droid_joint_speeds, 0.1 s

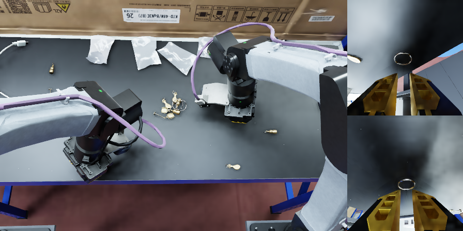R joints 23 113 69 -52 13 -54, 303 -221 13, -1 -24 -97, 98 -21 4, 18. L joints -47 105 58 -62 -2 4, 157 151 23, -20 25 -95, -78 -63 0, 19. Camera 0 3 704, 39 -7 -92, -2 -100 7

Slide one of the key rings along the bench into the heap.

[0.25, 0.26, 0.37, -0.19, -0.04, 0.25, 0.81, 0.00, 0.00, 0.00, 0.00, 0.00, 0.00, 0.81]
